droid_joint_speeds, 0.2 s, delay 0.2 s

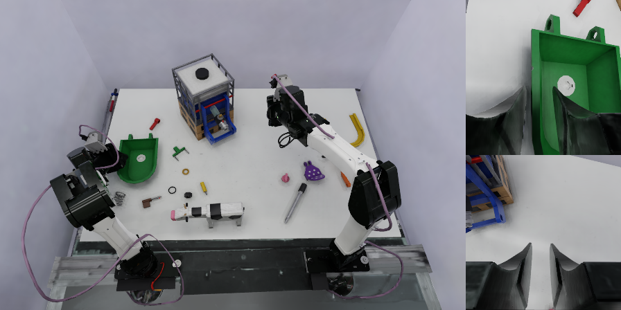R joints 25 101 82 -14 8 7, 463 -110 214, 82 23 -52, 26 -97 -1, 19. L joints 33 105 44 26 37 -1, 395 452 44, 88 -14 -45, 5 -93 37, 31. Camera -169 60 981, 52 -3 -86, -3 -100 2

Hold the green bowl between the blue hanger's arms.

[0.00, 0.00, 0.00, 0.00, 0.00, 0.00, 0.79, 0.00, -0.01, -0.01, -0.01, 0.00, 0.00, 0.67]
